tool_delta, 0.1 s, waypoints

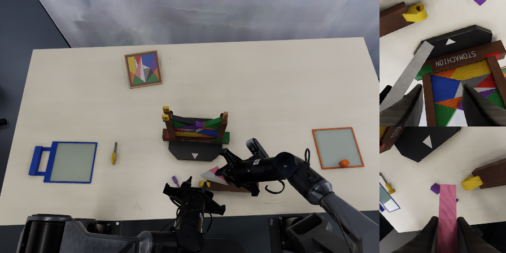R 87 769 156, -63 78 8, 59 54 -60, 16. L 12 748 124, 11 74 67, -93 -16 33, 35. Camera 907, -1 93 37, 100 1 0

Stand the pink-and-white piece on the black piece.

R500500500499500499484 L508472514496489552499
